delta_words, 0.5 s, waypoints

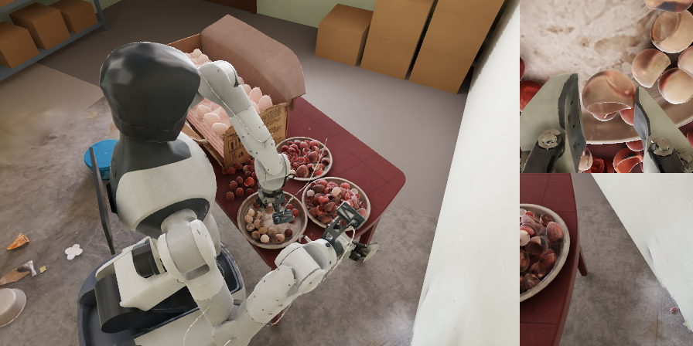R 279 836 518, 76 27 59, 60 3 -80, 126. L 35 1050 746, -2 100 4, -96 0 -29, 30. Camera 1123, 0 75 66, 100 0 0

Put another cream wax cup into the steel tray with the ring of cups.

L right 3 down 39 near 13 tipnear 2 cw 2 tipright 1 open 15
